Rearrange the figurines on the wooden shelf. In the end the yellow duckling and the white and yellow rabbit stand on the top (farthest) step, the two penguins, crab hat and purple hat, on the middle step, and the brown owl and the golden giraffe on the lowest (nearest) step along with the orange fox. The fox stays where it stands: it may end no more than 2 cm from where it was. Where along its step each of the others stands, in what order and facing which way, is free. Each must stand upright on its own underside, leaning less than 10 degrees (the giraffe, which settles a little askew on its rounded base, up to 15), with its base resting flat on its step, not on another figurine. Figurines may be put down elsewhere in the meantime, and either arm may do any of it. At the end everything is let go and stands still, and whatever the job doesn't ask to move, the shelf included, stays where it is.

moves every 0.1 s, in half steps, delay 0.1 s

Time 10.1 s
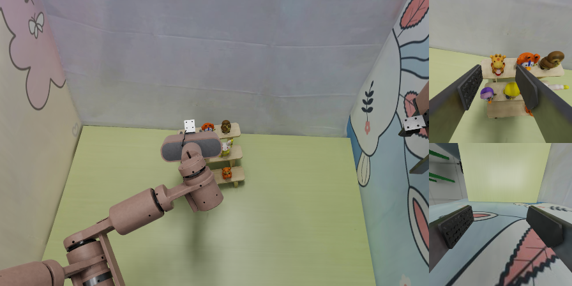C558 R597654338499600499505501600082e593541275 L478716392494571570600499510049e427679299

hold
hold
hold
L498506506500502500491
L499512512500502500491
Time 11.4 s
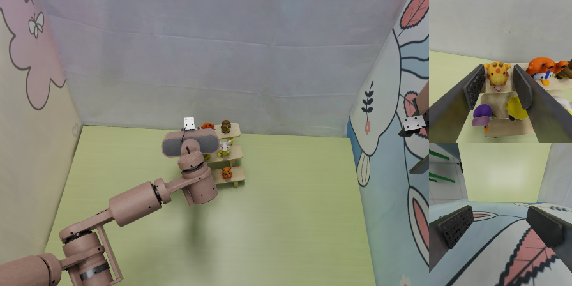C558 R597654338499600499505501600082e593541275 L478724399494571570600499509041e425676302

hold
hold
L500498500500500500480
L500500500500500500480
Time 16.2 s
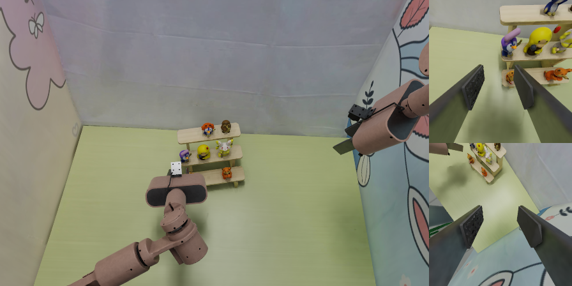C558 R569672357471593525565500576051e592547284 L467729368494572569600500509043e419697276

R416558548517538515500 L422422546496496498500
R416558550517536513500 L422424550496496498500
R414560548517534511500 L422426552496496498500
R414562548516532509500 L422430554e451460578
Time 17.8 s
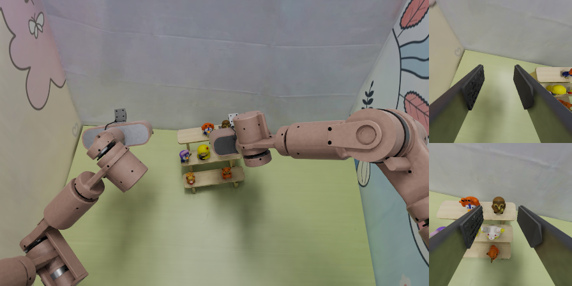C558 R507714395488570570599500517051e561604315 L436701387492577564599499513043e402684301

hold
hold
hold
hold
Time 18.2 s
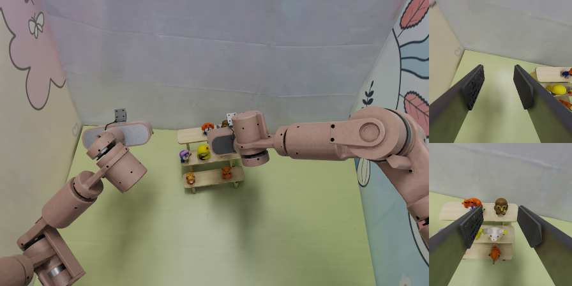C558 R506714395488570570599500517051e562606316 L436701387492577564599499513043e401684302

R498510508500500500491
R497518518500498500491
R495532528
R494544536e518578509
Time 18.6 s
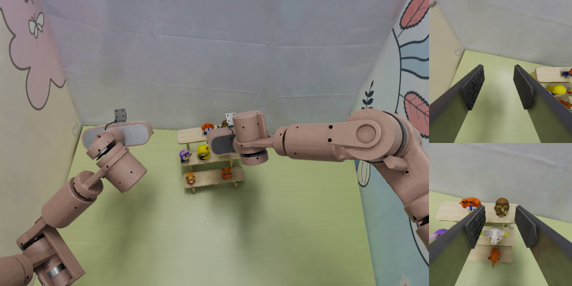C558 R506717397487570570598500518044e562610316 L436701387492576564599499513043e400684302

R493540532e520578507
R499536524498502502500
R499524516
R498514508
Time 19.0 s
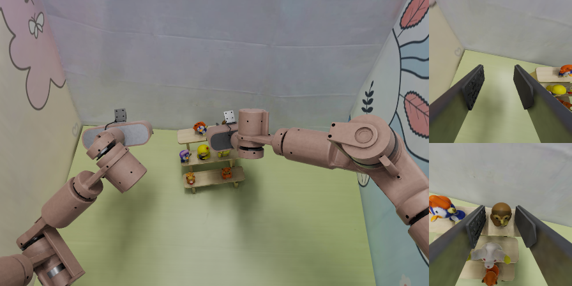C558 R505724404487570570598499519043e564622317 L436701387492576564599499513043e400684302

R498506502e508520500
Re510514502
hold
hold
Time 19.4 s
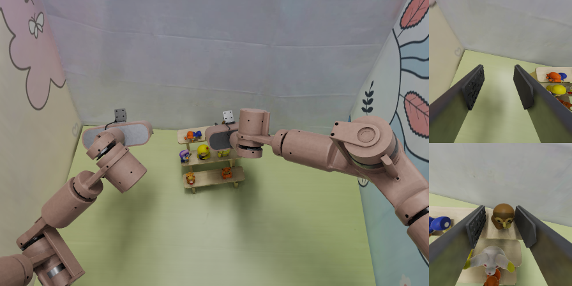C558 R504725405487570570598500519043e564625317 L436701387492576564599499513043e400684302

hold
hold
hold
R502500502500500500483
R506500502500500500483
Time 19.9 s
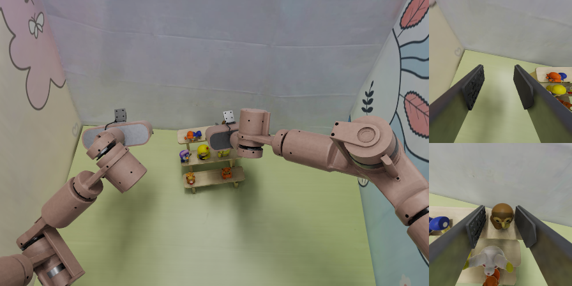C558 R505725405487570570598500519038e565625317 L436701387492576564599499513043e400684302

R504500502500500500494
R502500502500500500495e510508502
R500500500500500500495e508508502
R502502500498500500495
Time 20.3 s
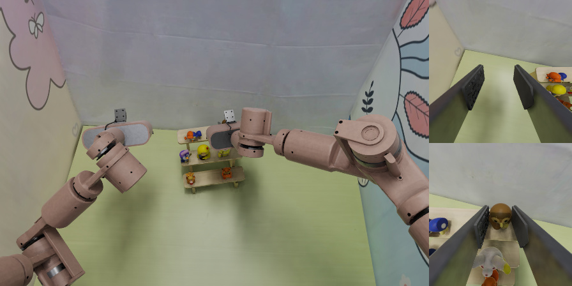C558 R505724405487570570598500519032e566626317 L436701387492576564599499513043e400684302

R502492492498500500505
R503482484
R502464466
R504446452e536454508
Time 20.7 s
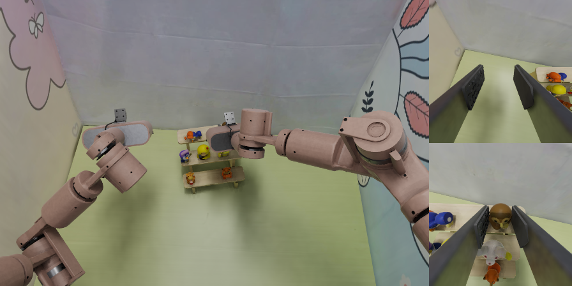C558 R505723401487571569598501518032e567623318 L436701387492576564599499513043e400684302

R497454442e530466505
R489468436502502500500
R473506433
R461538434500500500500
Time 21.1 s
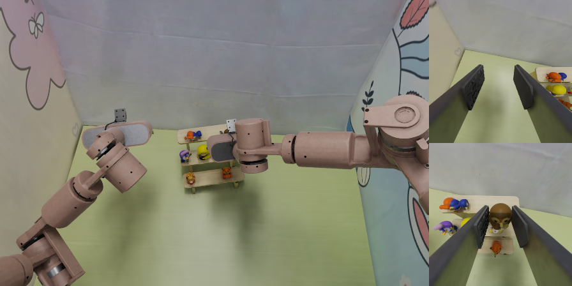C558 R505716390489571570599500516032e571618318 L436701387492576564599499513043e400684302

R451568436500500500500e467580489
R452582446500502498500e465604482
R458594452
R464596464
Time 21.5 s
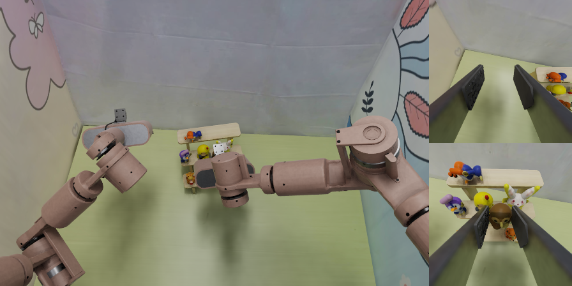C558 R496729378490570570599500515032e563631315 L436701387492576564599499513043e400684302

R477582477
R487568485e493578472
R496546492e507566478
R500532494
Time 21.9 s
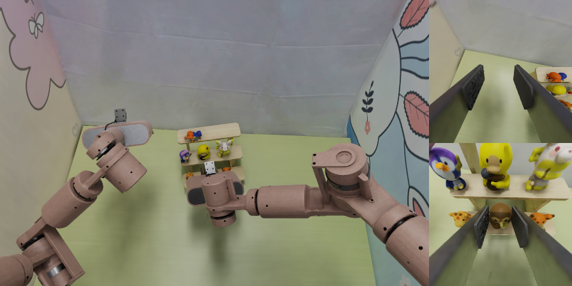C558 R491745373489570570599500516032e558645310 L436701387492576564599499513043e400684302

R502514498
hold
hold
hold
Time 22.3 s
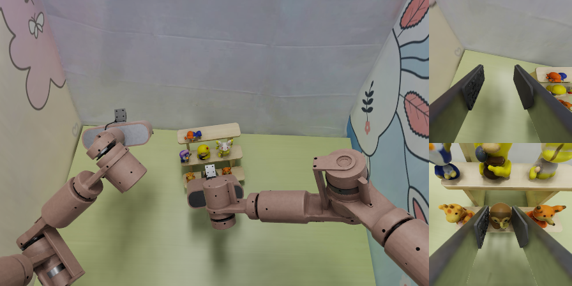C558 R491747373489571570599500515032e559650309 L436701387492576564599499513043e400684302

R500506504
R500512506
R500514502
R500512500e509534488
R500508500e513536487
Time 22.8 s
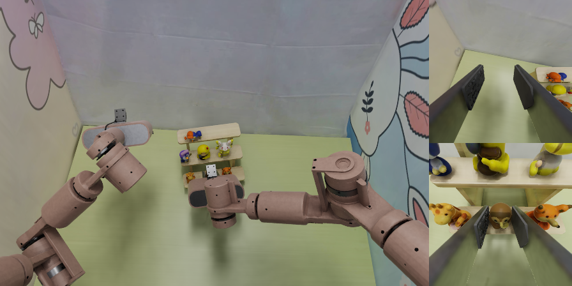C558 R492749374489570570599500515032e559651308 L436701387492576564599499513043e400684302

R504508500
R502504500
hold
hold
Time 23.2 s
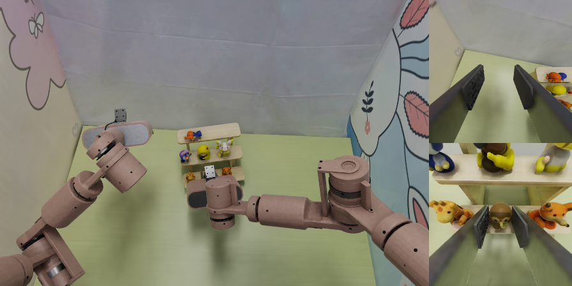C558 R491750374489571570599500515032e560655307 L436701387492576564599499513043e400684302

hold
R502500500500502500518
R500500498500502500518
R502492492500500500506
R503484486e520514499
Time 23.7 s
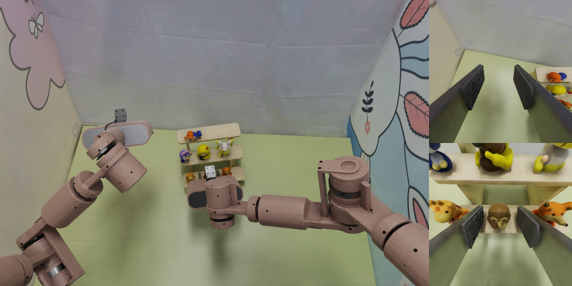C558 R492750374490571570599500515049e561655307 L436701387492576564599499513043e400684302

R509464476e534508506
R519448469
R530432491
R541418514
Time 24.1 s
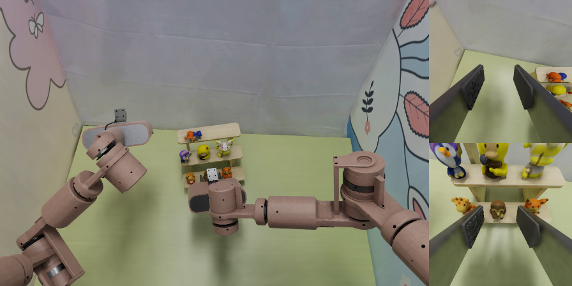C558 R493742368489571570599500515049e567654309 L436701387492576564599499513043e400684302

R546420536
R546428548e553460522
R540446548e543472514
R532464543
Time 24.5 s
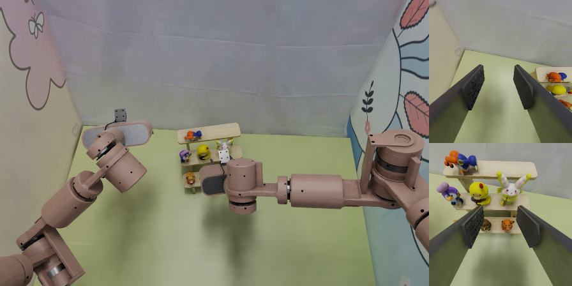C558 R502727375490571570599500515049e577645315 L436701387492576564599499513043e400684302

R519482531
R509496522
R502500510
hold
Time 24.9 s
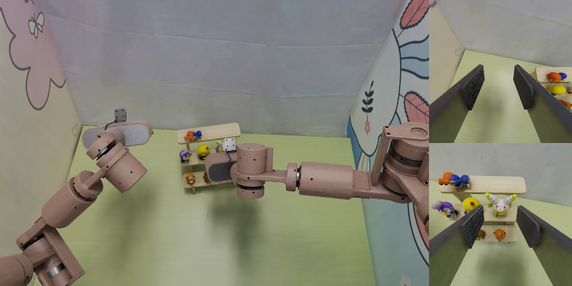C558 R505723381489571570599500515049e580642316 L436701387492576564599499513043e400684302

hold
hold
R498510508500502500515
R495518518500502500515
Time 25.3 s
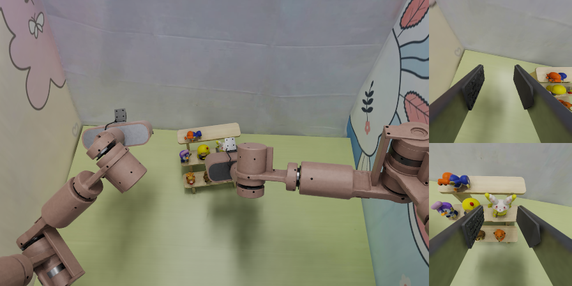C558 R506723382490571570599500514054e580642316 L436701387492576564599499513043e400684302

R493524522
R493528524
R495522518
R496512510
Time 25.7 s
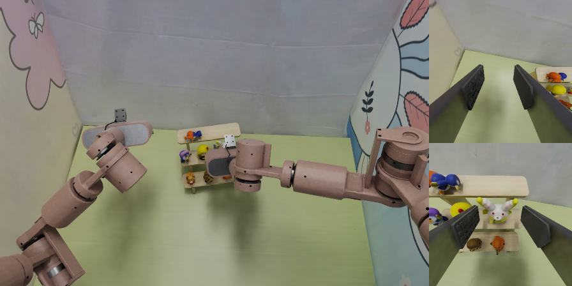C558 R505728387491571570599500514063e578645315 L436701387492576564599499513043e400684302

R498506504
hold
hold
hold
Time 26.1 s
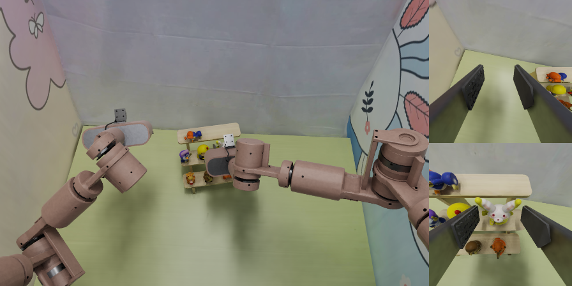C558 R505729388491571570599500513063e577646315 L436701387492576564599499513043e400684302

R496508506
R493516512
R493518512
R495516512
R496512510
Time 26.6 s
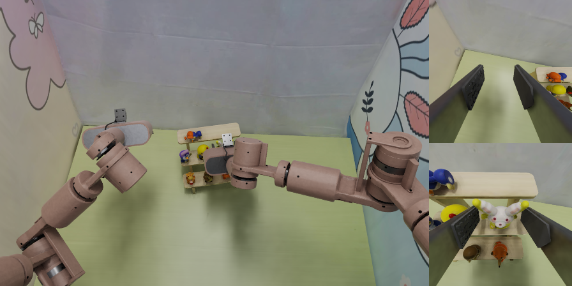C558 R504732390491571570599500513063e575647314 L436701387492576564599499513043e400684302

R498508506
R500504502e504514496
Re504512496
hold
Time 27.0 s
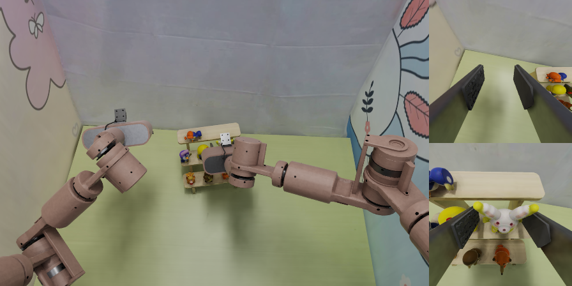C558 R503733391490571570599500514063e573649313 L436701387492576564599499513043e400684302

hold
hold
R504500502
R506500502
R506500500
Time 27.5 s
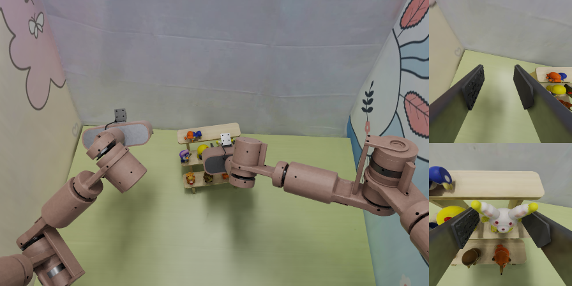C558 R503733391490571570599500514063e574649313 L436701387492576564599499513043e400684302

hold
hold
hold
R500500500500500500483
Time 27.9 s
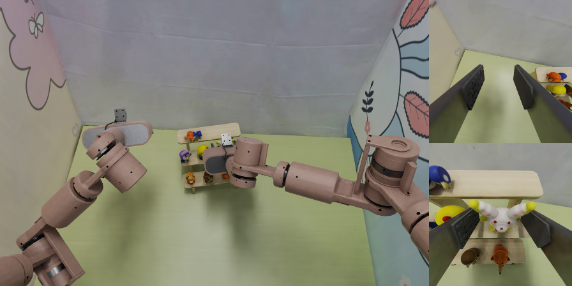C558 R503733391490571570599500514063e574649313 L436701387492576564599499513043e400684302

R500500500500500500483
R500500500500500500493
R500500500500500500495
R500500500500500500495
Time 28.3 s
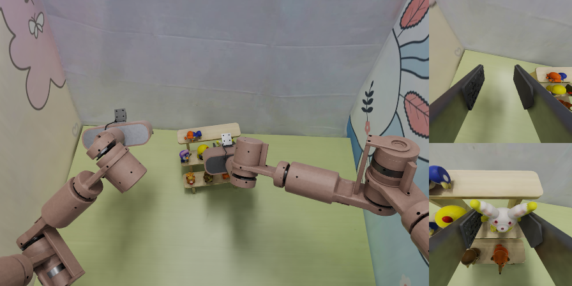C558 R503733391490571570599500514052e575649313 L436701387492576564599499513043e400684302

R500500502500500500495
R502488498500500500505
R504476492
R514448499
R526426509
R531430531
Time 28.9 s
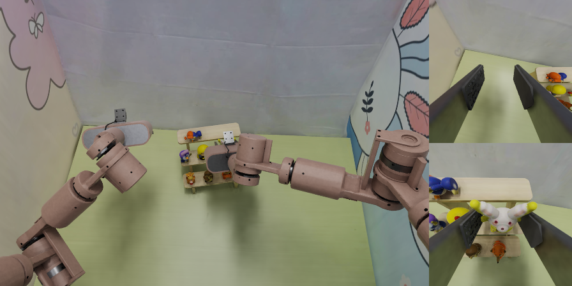C558 R505726390490571570599500514052e578645315 L436701387492576564599499513043e400684302

R530442547
R516470555
R505492562
R500502544
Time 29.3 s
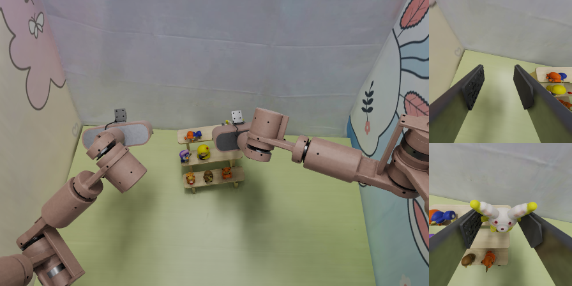C558 R511717401491571570599499514052e582639317 L436701387492576564599499513043e400684302

R495506524
R496504510
hold
hold
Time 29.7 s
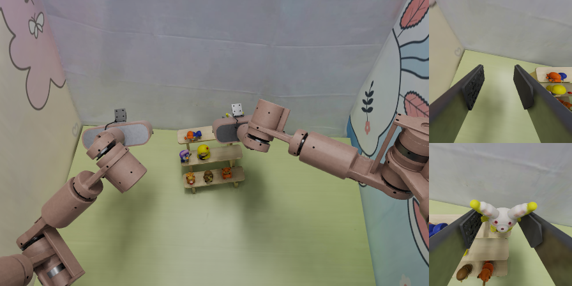C558 R511717405491571570599500513052e579639317 L436701387492576564599499513043e400684302

hold
R494508498
R492514498
R494514498
R496512500
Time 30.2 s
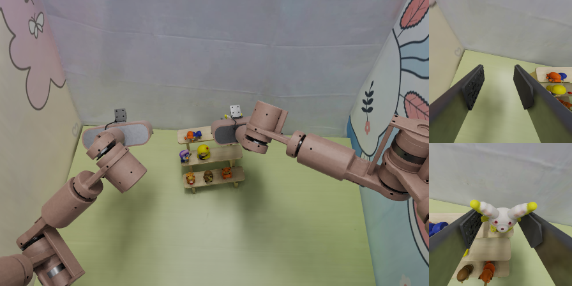C558 R510719405491571570599500514052e578640316 L436701387492576564599499513043e400684302

R498508500
R500504500
hold
hold
